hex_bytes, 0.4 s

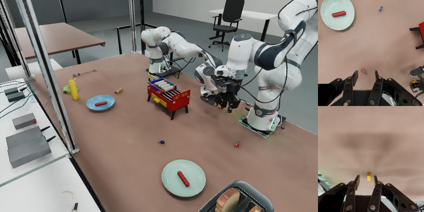R 425 772 1185, 40 87 30, -61 1 79, 40. L 341 565 842, 0 100 0, -25 0 97, 45. Camera 806, 0 55 84, 100 0 0

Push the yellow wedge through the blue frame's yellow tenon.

80180182680080080085C80080080080080080076D
